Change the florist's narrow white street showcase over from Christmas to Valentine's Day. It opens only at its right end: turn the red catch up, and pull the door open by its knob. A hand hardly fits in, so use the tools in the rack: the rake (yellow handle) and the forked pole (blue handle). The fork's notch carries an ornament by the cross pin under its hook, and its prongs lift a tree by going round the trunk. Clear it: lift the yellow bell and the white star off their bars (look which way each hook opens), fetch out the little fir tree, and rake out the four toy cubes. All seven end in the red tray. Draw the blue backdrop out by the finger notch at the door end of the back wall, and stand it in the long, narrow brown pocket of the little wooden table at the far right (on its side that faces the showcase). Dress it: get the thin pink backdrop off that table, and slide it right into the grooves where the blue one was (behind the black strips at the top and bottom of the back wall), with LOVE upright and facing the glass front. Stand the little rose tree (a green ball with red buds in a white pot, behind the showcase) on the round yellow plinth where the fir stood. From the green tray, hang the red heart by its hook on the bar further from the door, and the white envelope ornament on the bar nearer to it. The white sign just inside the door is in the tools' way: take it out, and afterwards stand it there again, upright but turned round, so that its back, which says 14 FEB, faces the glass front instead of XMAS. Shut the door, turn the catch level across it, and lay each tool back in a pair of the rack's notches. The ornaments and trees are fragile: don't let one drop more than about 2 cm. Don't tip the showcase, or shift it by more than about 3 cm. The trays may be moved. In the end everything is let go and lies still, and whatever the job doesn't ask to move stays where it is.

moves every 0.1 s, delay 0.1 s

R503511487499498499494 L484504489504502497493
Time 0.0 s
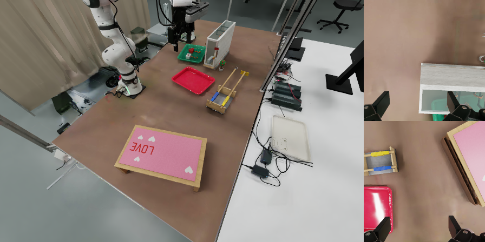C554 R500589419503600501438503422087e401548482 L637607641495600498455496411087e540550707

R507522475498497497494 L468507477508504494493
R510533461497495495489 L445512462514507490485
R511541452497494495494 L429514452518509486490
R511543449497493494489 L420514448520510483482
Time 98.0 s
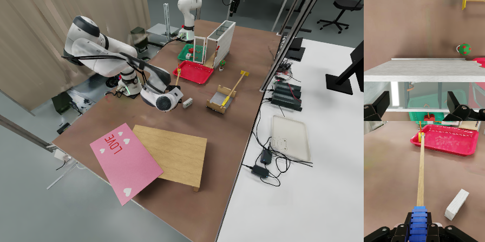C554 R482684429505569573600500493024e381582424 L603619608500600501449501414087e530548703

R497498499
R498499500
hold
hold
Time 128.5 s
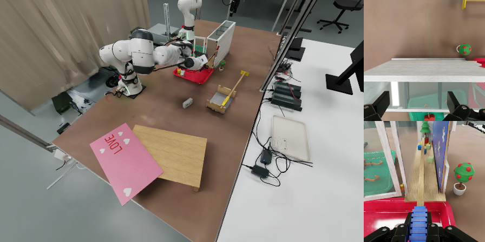C554 R547692545541555573587499451024e447602436 L603619608500600501449501414087e530548703

R509504507
R508505505
R506505502
R505505500
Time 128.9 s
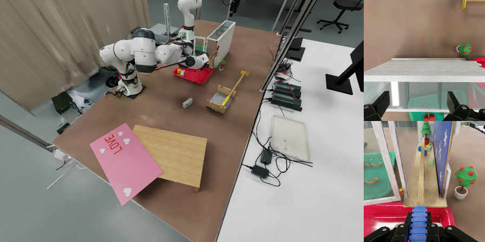C554 R548692547541555572587498451024e449602438 L603619608500600501449501414087e530548703

R503505499
R503505499
R502504499
R502504499
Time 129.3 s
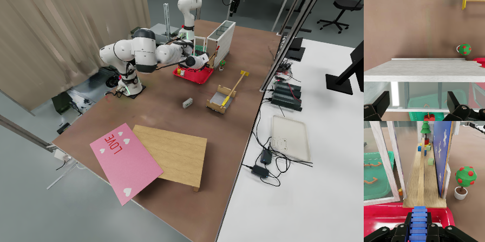C554 R549692547542555572587499451024e449602439 L603619608500600501449501414087e530548703

R502504500
R502503500
R501501501
hold
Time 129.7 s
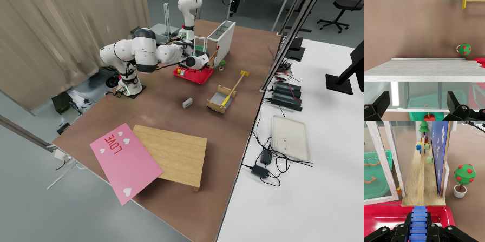C554 R549693547542556572587499450024e450603439 L603619608500600501449501414087e530548703

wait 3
R502500502
R503500503
R504500505
R505500506
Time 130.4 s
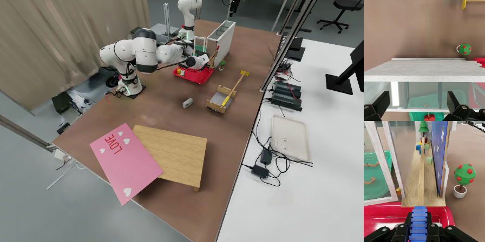C554 R550693548542555572587500450024e450603439 L603619608500600501449501414087e530548703

R505500506
R505500505
R504501503
R502501501
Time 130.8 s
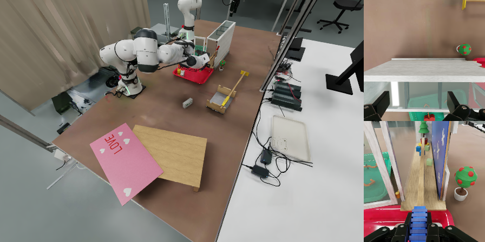C554 R551693550542555572587500450024e451603440 L603619608500600501449501414087e530548703

hold
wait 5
R502500503
R503500505
R505500507
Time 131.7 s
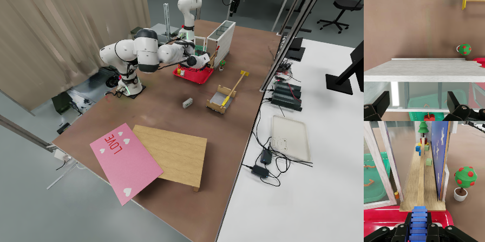C554 R551693550542555572587500450024e452603441 L603619608500600501449501414087e530548703

R506500509
R507500509
R507500510
R508501511
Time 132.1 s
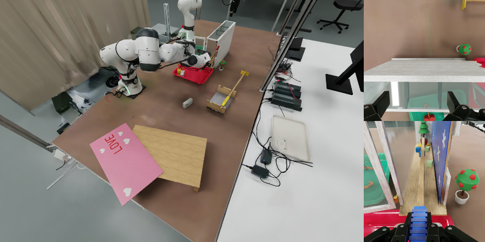C554 R553693553542555572587499450024e454604443 L603619608500600501449501414087e530548703

R509501511
R509501511
R509501511
R507501510
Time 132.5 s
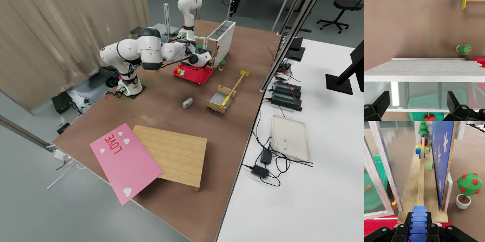C554 R555693556542555572587499450024e456604446 L603619608500600501449501414087e530548703

R506501508
R504501505
R503501502
R502501499
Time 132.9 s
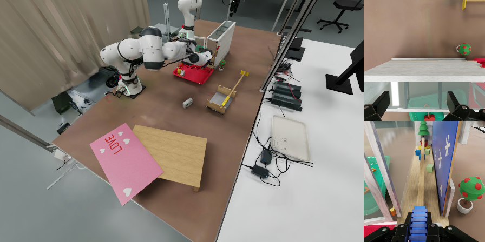C554 R556693558542555572587499450024e457604448 L603619608500600501449501414087e530548703

R501501498
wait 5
R497493499500499501490
R494486498500497502490
R494482498500497502490
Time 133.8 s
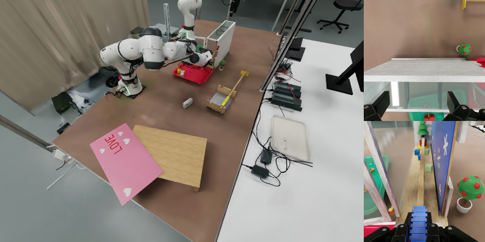C554 R557693558542555572587500450024e457604448 L603619608500600501449501414087e530548703

R494477497
R493475496
R492476496
R490476496
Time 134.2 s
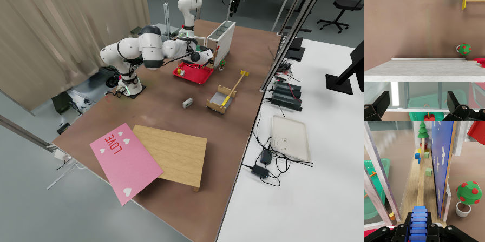C554 R558689558541555573587500450024e456602448 L603619608500600501449501414087e530548703

R487476496
R483476493
R480477490
R476483485498497500490
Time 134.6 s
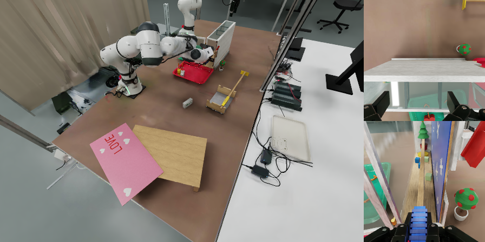C554 R557683558541555573587500450024e454598448 L603619608500600501449501414087e530548703

R474488481498497499490
R474492481498496499490
R476494482498496499490
R482496487498498499490
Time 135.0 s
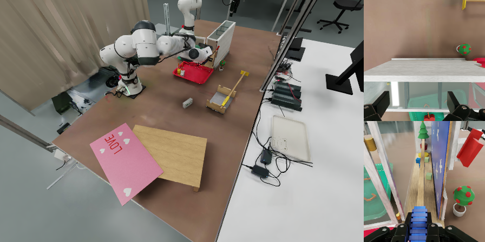C554 R554682553542555573587501450024e451596444 L603619608500600501449501414087e530548703

R487497492499500500490
R490496497
R492495499
R493494499
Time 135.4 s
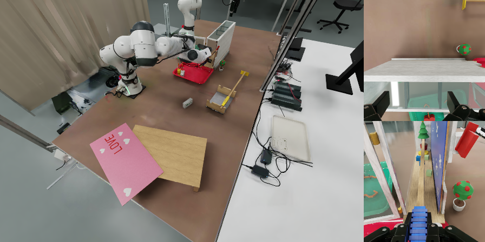C554 R552683551541555573586502450024e449596443 L603619608500600501449501414087e530548703

R493494498
R493494498
R494494498
R495495497
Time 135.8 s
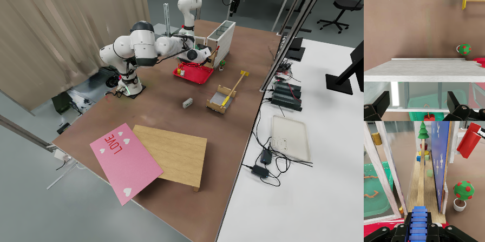C554 R551682552542555573586501449024e449596442 L603619608500600501449501414087e530548703

R497496497
R498498498
hold
hold
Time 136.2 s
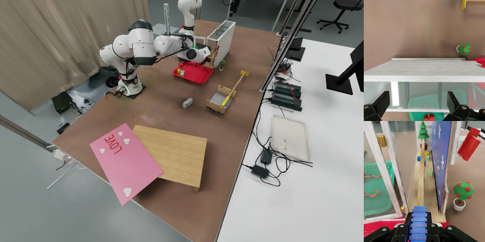C554 R550681551542555572586500450024e448594442 L603619608500600501449501414087e530548703

hold
hold
hold
hold
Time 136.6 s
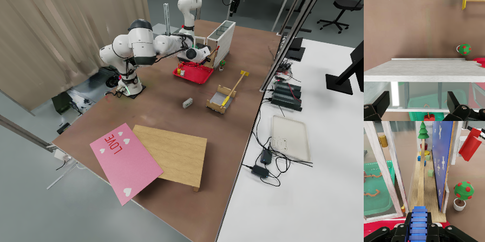C554 R550681551542555572586500450024e447594442 L603619608500600501449501414087e530548703

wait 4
R497500493
R493499485
R484499471
R475498460
R466497452
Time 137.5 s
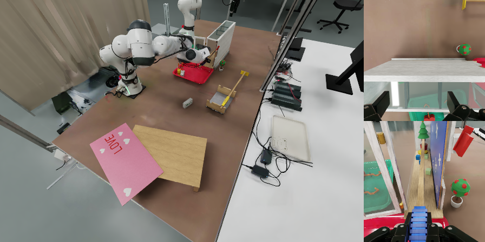C554 R549681545543556571586500448024e443594438 L603619608500600501449501414087e530548703

R461496447
R458496446
R457496447499497498490
R457496448499497498490
